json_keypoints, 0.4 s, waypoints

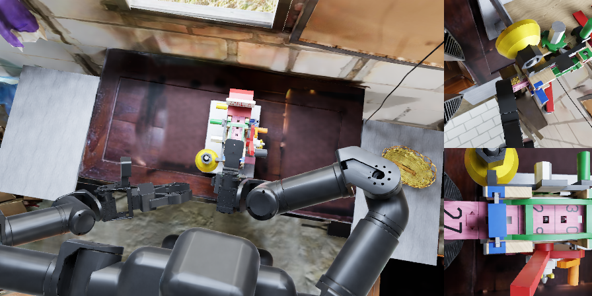R 297 -11 174, 27 1 -96, 4 -100 0, 37. L 237 110 166, 31 -93 -21, -44 -34 83, 37. Camera 148 -8 1376, 19 3 -98, 16 -99 0
{"right": {"points": [264.8, -11.7, 289.5, 296.4, 17.5, 173.9, 298.4, -39.4, 174.1]}, "left": {"points": [200.2, 221.6, 191.8, 224.4, 100.6, 190.1, 249.7, 119.9, 142.5]}}

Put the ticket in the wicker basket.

{"right": {"points": [253.3, -12.5, 288.9, 284.1, 13.3, 173.1, 286.3, -37.2, 173.4]}, "left": {"points": [200.2, 221.6, 192.0, 224.4, 100.6, 190.3, 249.7, 120.0, 142.6]}}
